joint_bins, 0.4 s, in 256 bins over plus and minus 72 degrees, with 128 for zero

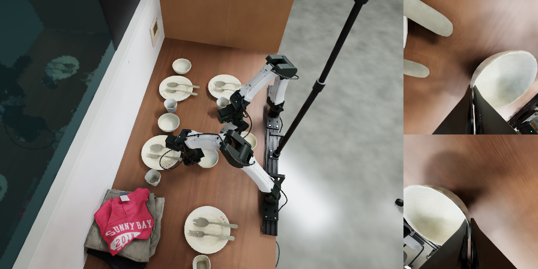R joints 34 94 50 -49 -14 -12, 182 -75 40, -17 18 -97, 70 -68 -24, 7. L joints -16 131 102 -71 9 44, 374 115 38, -21 -13 -97, -83 -50 25, 6. Camera 255 695 1252, 8 -52 -85, -99 -16 0

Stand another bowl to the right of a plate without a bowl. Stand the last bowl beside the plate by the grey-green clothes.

126 119 144 106 128 131 0 131 119 135 114 124 143 0
